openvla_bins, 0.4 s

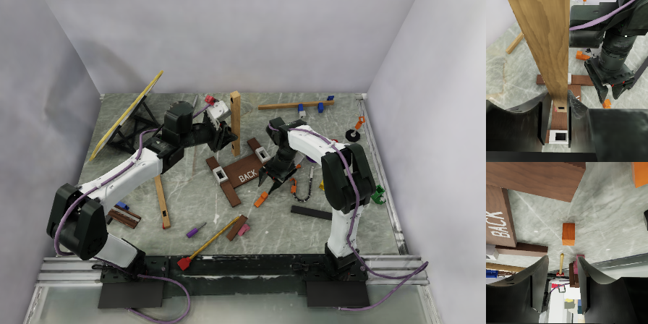R 82 84 1001, -20 64 74, 73 60 -32, 38. L -30 -85 883, 84 -26 48, 49 75 -45, 20. Camera 963, 1 -51 -86

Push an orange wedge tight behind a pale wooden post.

126 136 136 127 128 128 112 128 128 128 128 128 128 0
